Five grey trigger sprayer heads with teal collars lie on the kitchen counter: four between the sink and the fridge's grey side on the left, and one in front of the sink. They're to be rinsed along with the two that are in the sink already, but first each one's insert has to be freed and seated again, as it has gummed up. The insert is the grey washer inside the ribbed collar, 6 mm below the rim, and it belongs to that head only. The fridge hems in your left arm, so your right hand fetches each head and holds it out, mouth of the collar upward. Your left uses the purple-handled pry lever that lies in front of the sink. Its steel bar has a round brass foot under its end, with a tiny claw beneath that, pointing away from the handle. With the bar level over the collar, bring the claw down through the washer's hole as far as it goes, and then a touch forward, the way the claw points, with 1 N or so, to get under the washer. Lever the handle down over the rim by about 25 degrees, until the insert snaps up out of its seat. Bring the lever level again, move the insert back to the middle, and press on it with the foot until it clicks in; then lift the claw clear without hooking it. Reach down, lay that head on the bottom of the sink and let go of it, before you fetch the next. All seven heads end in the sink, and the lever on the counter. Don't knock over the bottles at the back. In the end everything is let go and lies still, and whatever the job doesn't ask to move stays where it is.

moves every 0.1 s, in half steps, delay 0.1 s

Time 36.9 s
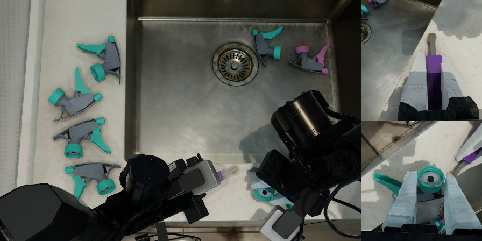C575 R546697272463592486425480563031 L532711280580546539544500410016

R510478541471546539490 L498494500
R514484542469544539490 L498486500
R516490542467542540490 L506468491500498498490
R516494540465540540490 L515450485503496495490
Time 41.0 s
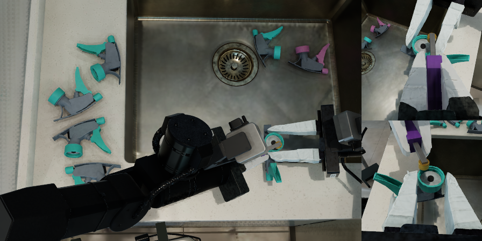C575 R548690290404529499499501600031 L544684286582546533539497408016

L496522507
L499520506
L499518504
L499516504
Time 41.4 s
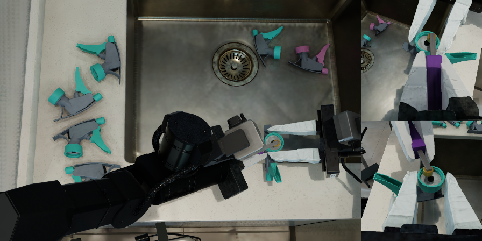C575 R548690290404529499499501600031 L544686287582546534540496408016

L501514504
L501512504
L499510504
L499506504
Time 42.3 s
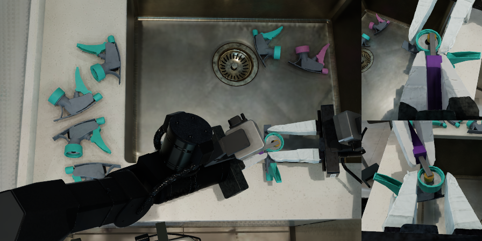C575 R548690290404529499499501600031 L545687288582546533540496408016

L498504502
L498504500
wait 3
L498502502
hold
L496502501
L496502501
L493502503
L493502503
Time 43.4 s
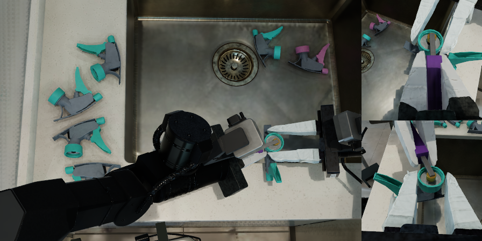C575 R548690290404529499499501600031 L544688288582546534540496408016

L493502503
L498498500
L498500500
hold
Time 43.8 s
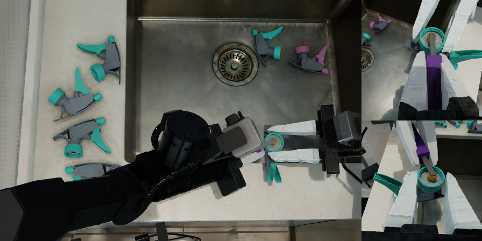C575 R548690290404529499499501600031 L544688288582547533540496408016

hold
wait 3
L504502503
L507504504
L511506504
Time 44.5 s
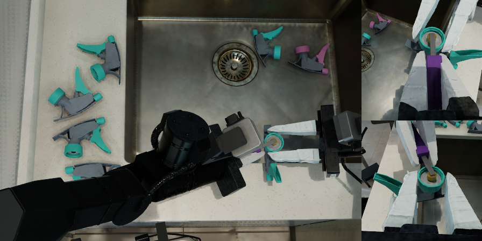C575 R548690290404529499499501600031 L544688288582547533540495408016

L512512502502500492490
L510514500505500487490
L506514499508500481490
L505514497509500477490
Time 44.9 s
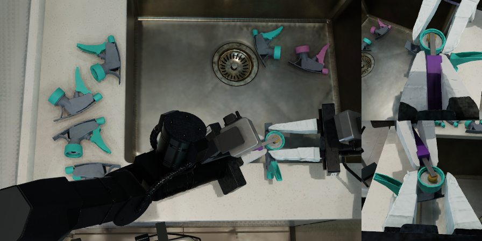C575 R549690291404529500500500600031 L545689289585539535540496408016

L503514496509498475490
L501512496511498478490
L503512496511500478490
L502514498509500477490
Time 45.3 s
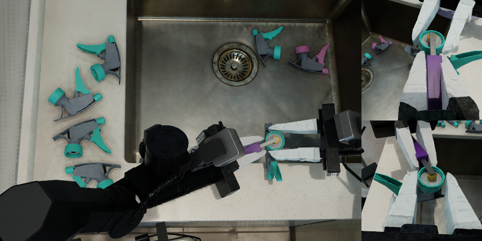C575 R549690291404529499499500600031 L545689289590520538539496408016

L502514498509498477490
L505514497508498479490
L505514497505500487490
L505514497504500491490
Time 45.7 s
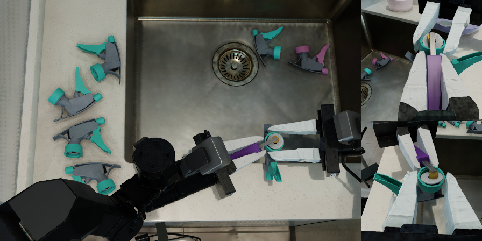C575 R548690291404529499499501600031 L545689289592504539540496408016

L502514498
L503514496
L503514496
L505514497
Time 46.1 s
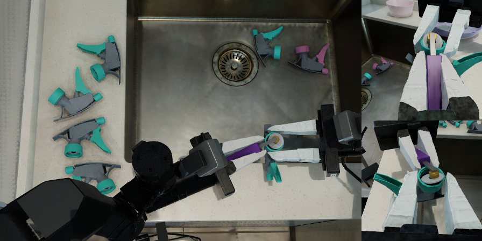C575 R548690291404529499499501600031 L545689289592501540540496408016

L500500500500500500490
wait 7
L498502500
L498502498
L495502495
L493502492
L493502492498502502490
L495502493497502504490
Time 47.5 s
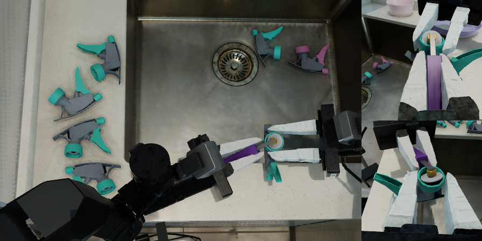C575 R548690291404529499499501600031 L544690289592502540540496408016

L495498495494502509490
L497498495493502515490
L499498496492500521490
L500496498489500524490
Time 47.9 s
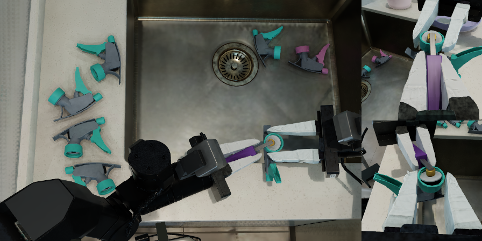C575 R548690290404528498499501600031 L543690288591512539540495408016

L500496498489502524490
L502496498489502524490
L502496498489502524490
L502496498489502524490
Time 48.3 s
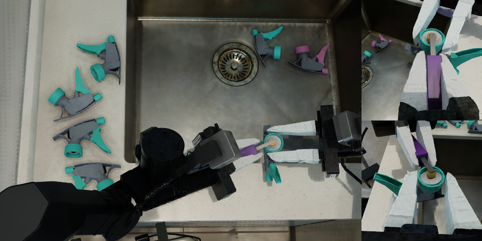C575 R548690290404529498499501600031 L543689288588530537540495408016

L502496498491502523490
L504496499491502523490
L502500498492502517490
L503504496496502511490
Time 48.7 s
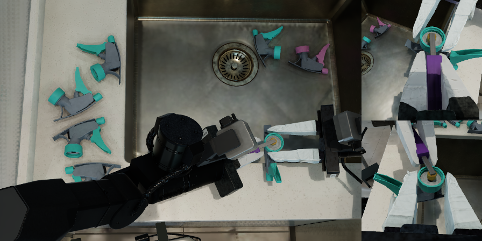C575 R548690290404529499499501600031 L543688288583544533540495408016

L503510496499500506490
L503514496
L503510496
L501508494
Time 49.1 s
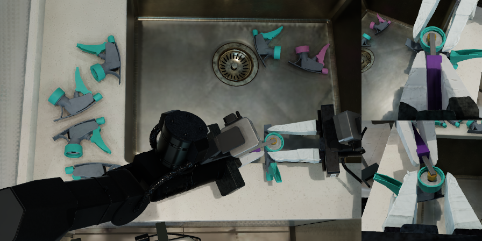C575 R548690291404529499499501600031 L544688289582546534540495408016

L501502494
L503496495
L503494496
L503494496
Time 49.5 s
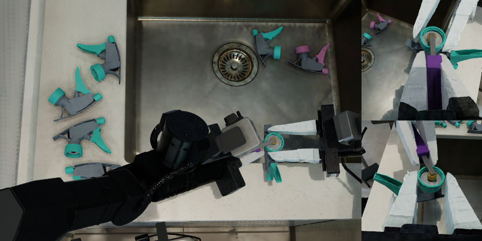C575 R548690290404529499499501600031 L544688288582547534540495409016

L503494496
L503494496
L503494496
L503496496
L503496496
L502496498
L500496498
hold
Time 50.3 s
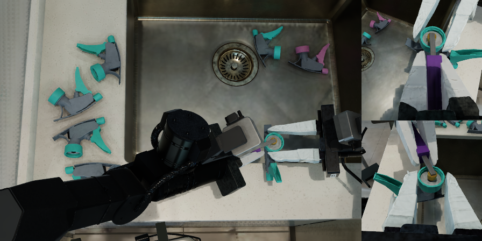C575 R548690290404529499499501600031 L543688288582547533540495409016

L500496498
L502496498
L502490500
L504484499
L504478501
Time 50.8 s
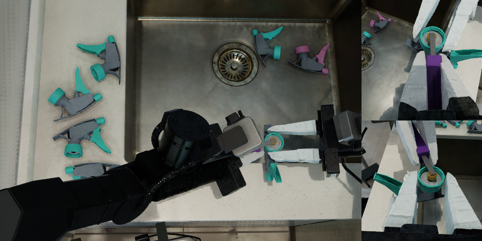C575 R548690290404529499499501600031 L543688288581548533540495409016

L504472501
L504472501
L504472501
L504476503
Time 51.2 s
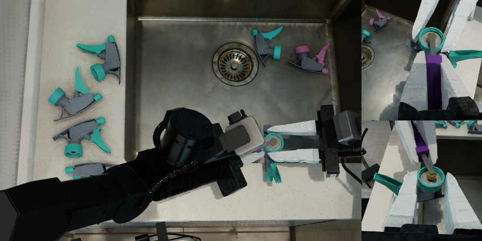C575 R548690290404528499499501600031 L543687288580550532540495408016

L505480505
L505484505
L505484503
L505484503
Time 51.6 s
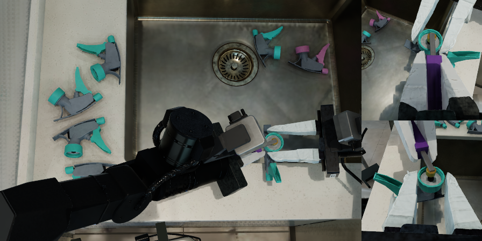C575 R548690290404528499499501600031 L543686288581549533540495408016

L504488503
L502490502
L500494502
hold
